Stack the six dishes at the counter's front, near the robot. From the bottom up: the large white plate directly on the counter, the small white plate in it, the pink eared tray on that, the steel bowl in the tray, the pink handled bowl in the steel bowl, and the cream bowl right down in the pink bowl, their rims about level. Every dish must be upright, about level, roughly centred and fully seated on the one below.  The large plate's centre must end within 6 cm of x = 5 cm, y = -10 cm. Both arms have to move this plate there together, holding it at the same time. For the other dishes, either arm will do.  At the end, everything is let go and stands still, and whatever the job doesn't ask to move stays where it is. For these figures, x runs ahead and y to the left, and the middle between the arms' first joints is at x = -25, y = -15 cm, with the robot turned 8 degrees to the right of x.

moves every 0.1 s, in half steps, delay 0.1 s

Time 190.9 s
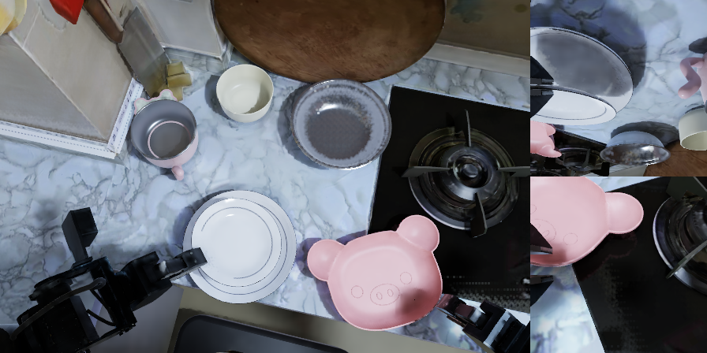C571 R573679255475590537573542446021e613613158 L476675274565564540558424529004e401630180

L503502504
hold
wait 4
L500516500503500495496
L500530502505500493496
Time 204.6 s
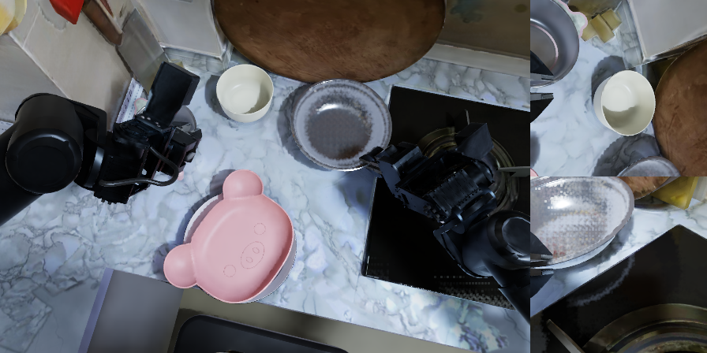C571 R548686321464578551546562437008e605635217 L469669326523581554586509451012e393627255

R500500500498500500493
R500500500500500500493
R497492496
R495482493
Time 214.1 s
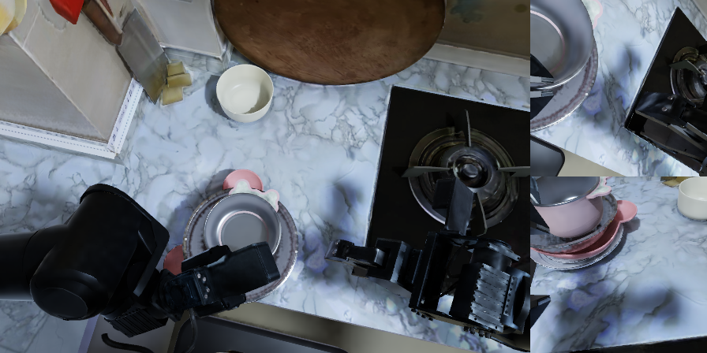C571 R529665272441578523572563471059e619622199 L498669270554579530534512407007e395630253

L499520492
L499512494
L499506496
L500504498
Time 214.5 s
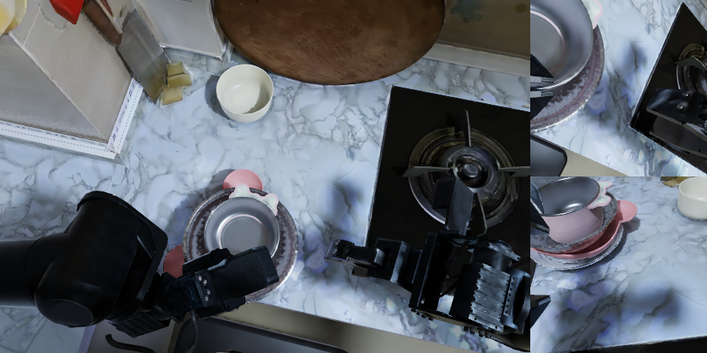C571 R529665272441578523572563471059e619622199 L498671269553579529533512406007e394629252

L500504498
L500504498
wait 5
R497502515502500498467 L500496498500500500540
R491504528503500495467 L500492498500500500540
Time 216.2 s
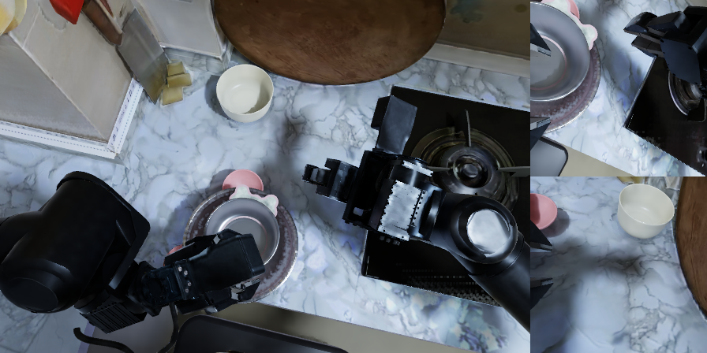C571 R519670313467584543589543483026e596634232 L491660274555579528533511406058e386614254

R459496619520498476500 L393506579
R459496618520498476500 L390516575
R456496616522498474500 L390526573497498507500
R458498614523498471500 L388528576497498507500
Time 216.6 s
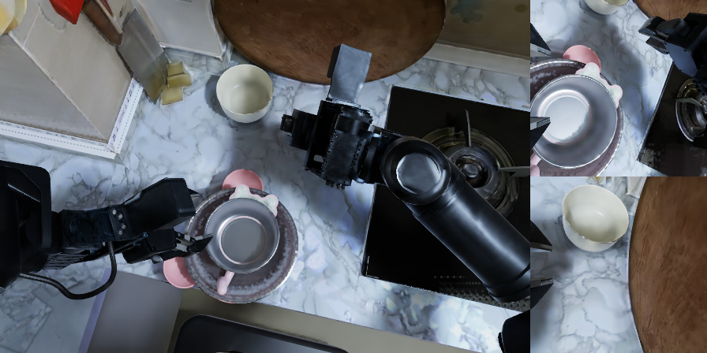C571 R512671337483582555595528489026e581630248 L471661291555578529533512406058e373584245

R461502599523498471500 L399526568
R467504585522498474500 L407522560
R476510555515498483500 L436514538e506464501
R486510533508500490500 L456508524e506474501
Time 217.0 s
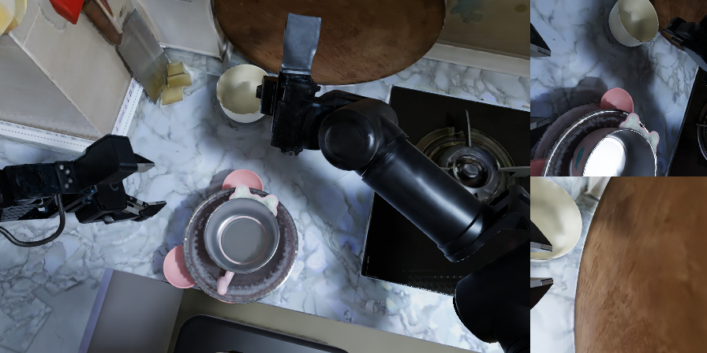C571 R506673355496575567599512493026e567624258 L454664303554579529533512406058e374568243

R494508513503500495500 L479506508
R497500505 L492504501
hold
hold
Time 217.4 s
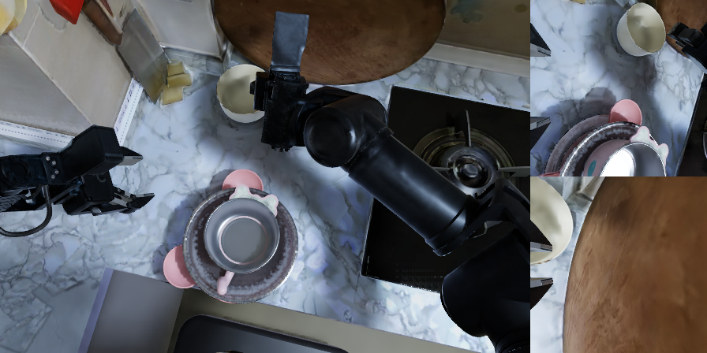C571 R505673356497574567599510493026e564623259 L452665304553579529533512407058e374566243

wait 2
R500512500
R498524500
R496534499
R493538497
R495532497
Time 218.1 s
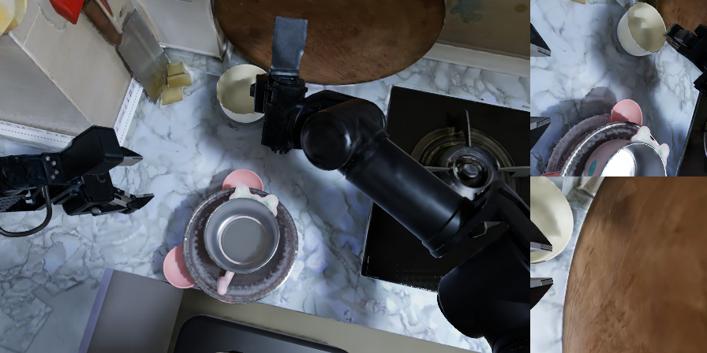C571 R505678356497573568599510493026e563624258 L452665304553579529534512407058e374566243

R495522495
R497510496e501494504
R497506496e503492506
hold
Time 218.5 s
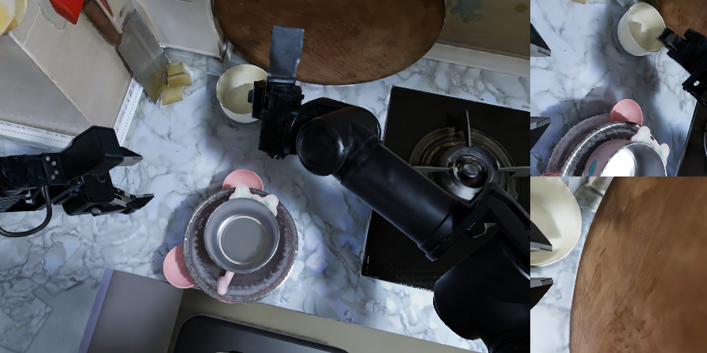C571 R504681356497574567599510493026e563624258 L452665304553579529534512407058e374566243

hold
hold
hold
R500500500500500500474
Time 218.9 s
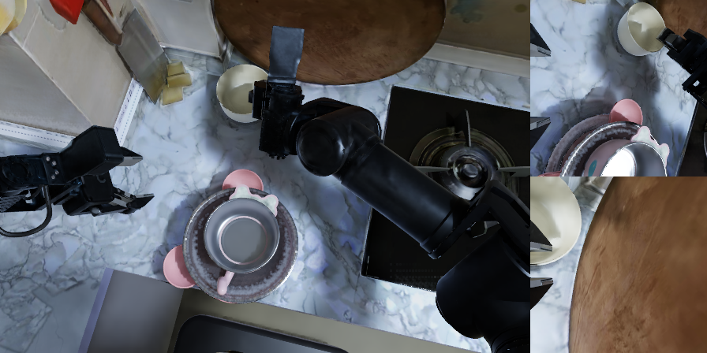C571 R504681356497574567599510493026e563624259 L452665304553579529534512407058e374566243

R500500500500500500474
R500500500500500500485
hold
hold
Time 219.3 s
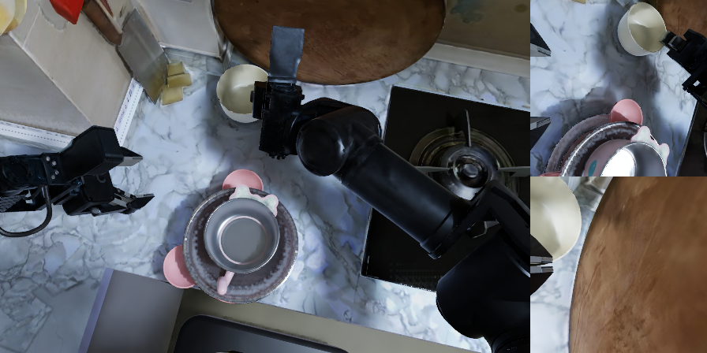C571 R504681356497574567599510493003e564624259 L452665304553579529534512407058e374566243

hold
R501488496
R502476491
R504450477500496500498
R506430464500492500498
R506414444502486502498
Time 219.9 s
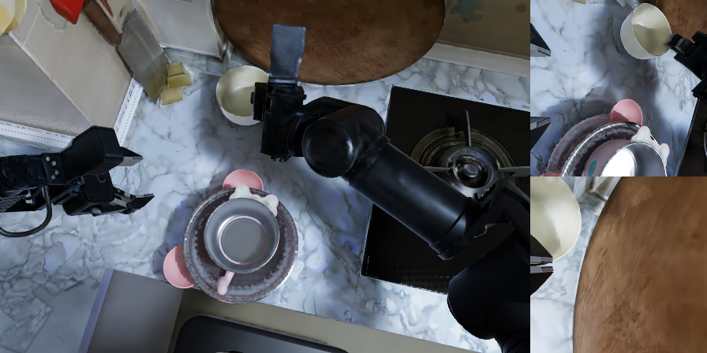C571 R505673350496575566599510496003e570623257 L452665304553579529534512407058e374566243

R507410429504480501498
R507414415504476501498
R506420409502476502498
R502428402502478502498
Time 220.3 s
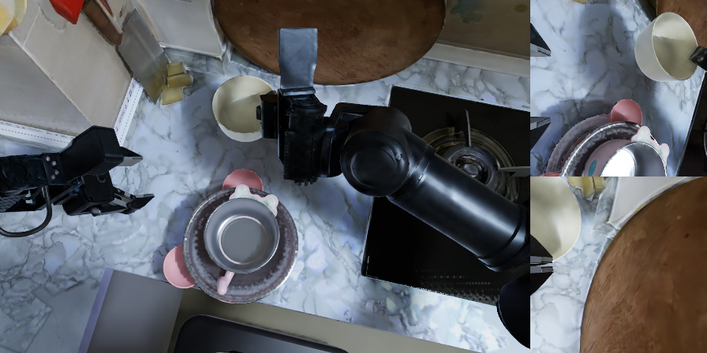C571 R505657333484574565599511512003e583622254 L452665304553579529534512407058e374566243

R502434400504478499498
R498446392502476500498
R498450391502476502498
R496468389502474502498
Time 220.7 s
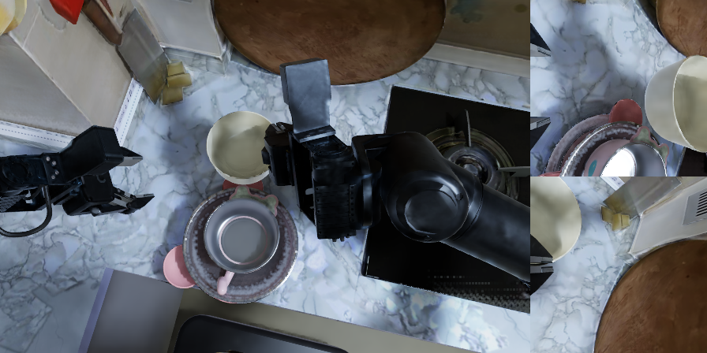C571 R504645311473573563595511528003e594621248 L452665304553579529534512407058e374566243

R493482387502472502498
R493510406502478500498
R494530424502486500498
R497540450500492500498
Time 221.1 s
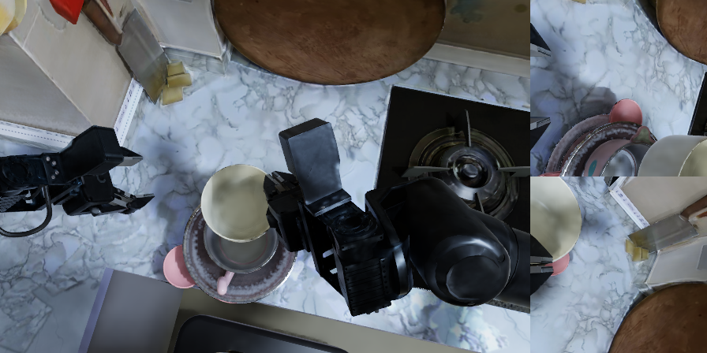C571 R503646292463572559589510543003e600623241 L452665304553579529534512407058e374566243

R499536472
R501520492
R499508496
hold
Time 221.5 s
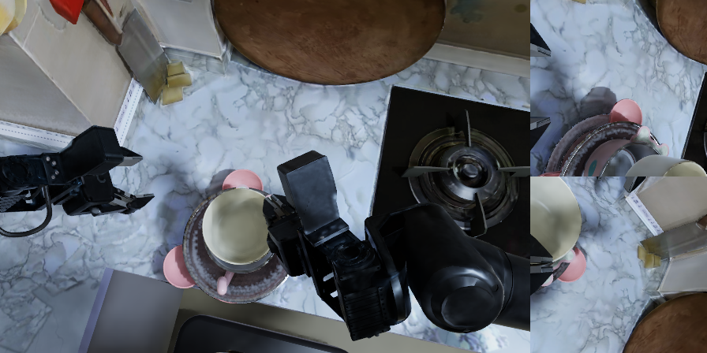C571 R503650289462572558589511544003e601625238 L452665304553579529534512407058e374566243

hold
R498514500
R498528500498500498498
R497548496
R498558498
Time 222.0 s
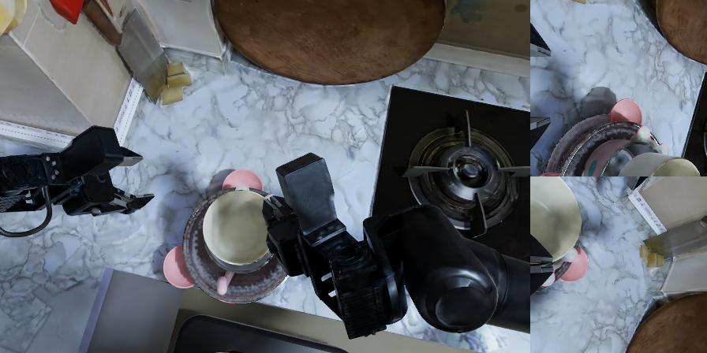C571 R503654290463572558589510544003e601627236 L452665304553579529534512407058e374566243

R497556494
R500548498
R500530498
R502520498
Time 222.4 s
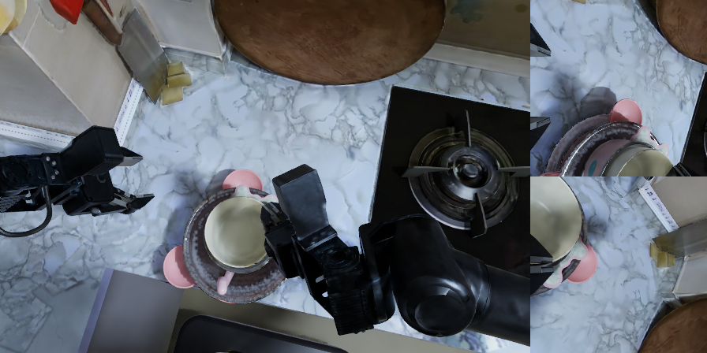C571 R502663290463573558589510544003e600629234 L452665304553579529534512407058e374566243

R500510500
R500504500
hold
hold
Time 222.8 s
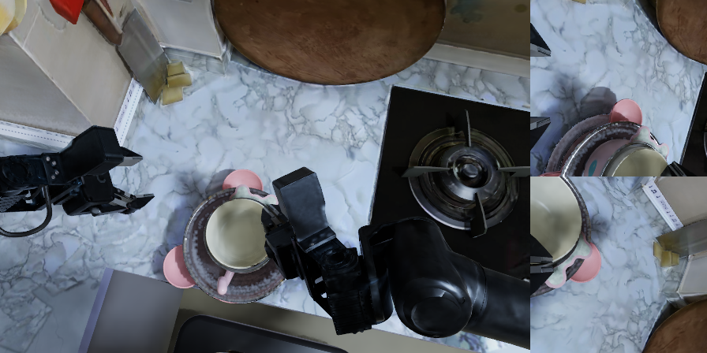C571 R502664290463573558589510544003e600630233 L452665304553579529534512407058e374566243

R500496500500500500540
R502492500500500500540
R502480502500500500540
R505470505502500500529
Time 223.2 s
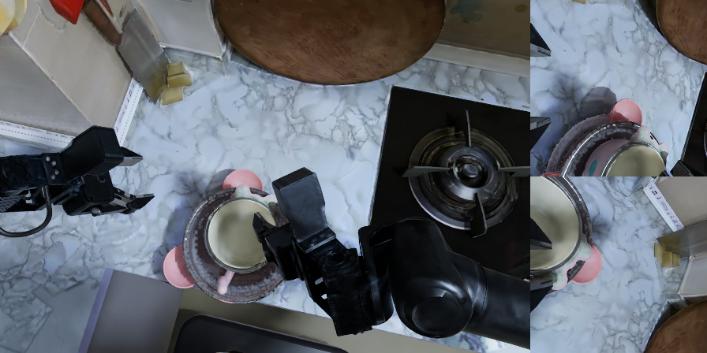C571 R502663289463574557589511544043e601629233 L452665304553579529534512407058e374566243

R518450497502500500517
R530438484502500500507
R551440470
R565452455
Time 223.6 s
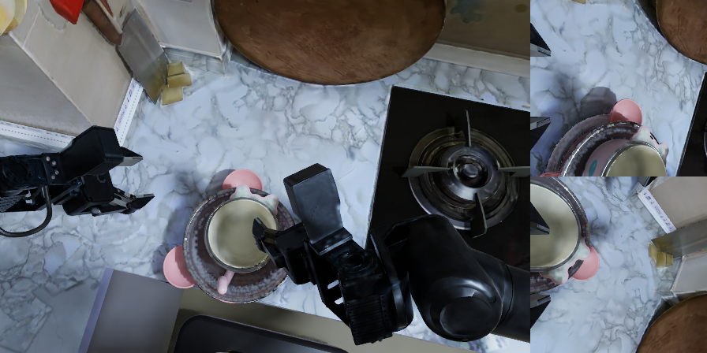C571 R507653285462573557589511545059e606625232 L452665304553579529534512407058e374566243

R554470463
R534482475
R514490489
R506496497
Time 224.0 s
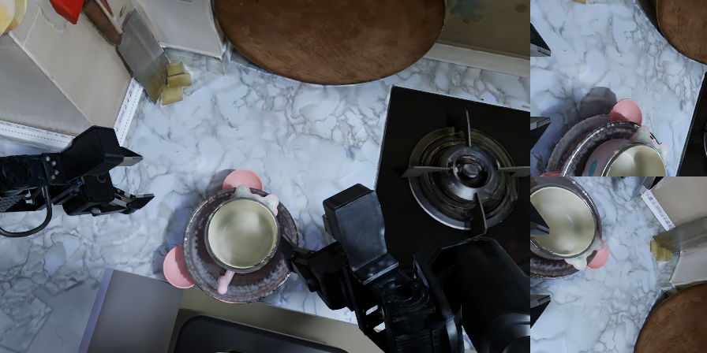C571 R515649279463573557589510544059e613620226 L452665304553579529534512407058e374566243

hold
hold
hold
hold
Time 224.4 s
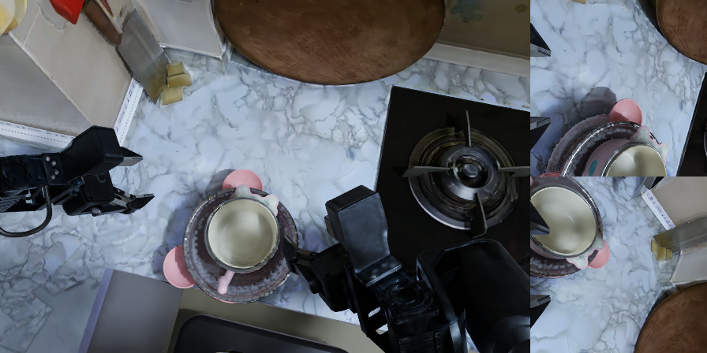C571 R515649279463573557589510544059e613620226 L452665304553579529534512407058e374566243

hold
hold
hold
hold
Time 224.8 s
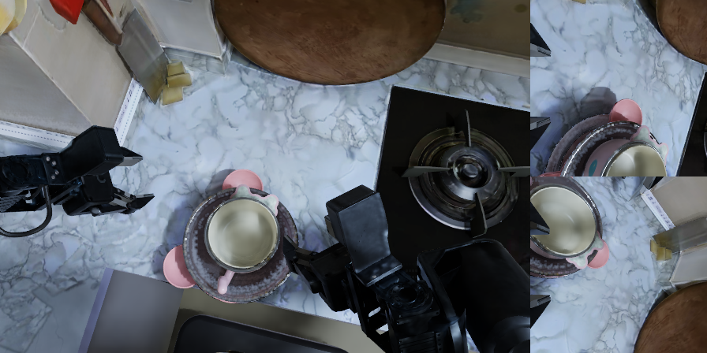C571 R515649279463573557589510544059e613620226 L452665304553579529534512407058e374566243

hold
hold
hold
hold
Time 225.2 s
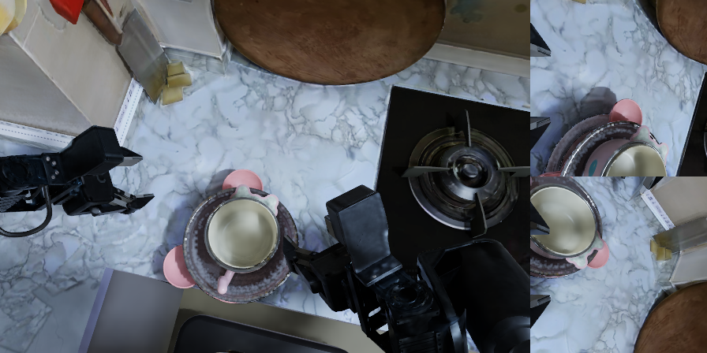C571 R515649279463573557589510544059e613620226 L452665304553579529534512407058e374566243

done
